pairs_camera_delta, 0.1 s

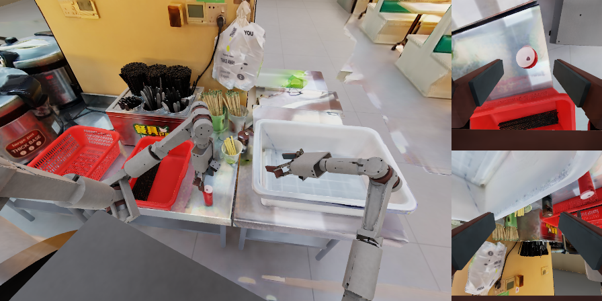R 171 41 748, -50 1 87, -77 46 -44, 78. L -71 114 784, -1 69 73, -40 66 -63, 65. Base. Head 26 47. Camera 804, 1 -69 -73

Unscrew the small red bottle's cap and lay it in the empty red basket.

R: position x=+0 y=+0 z=+0 rotation rx=+0.1 ry=-0.1 rz=-0.1 | L: position x=+4 y=+2 z=+4 rotation rx=+0.5 ry=+0.7 rz=-0.4 grip=+1 | base forward=+0 left=+0 turn_left=+0.0
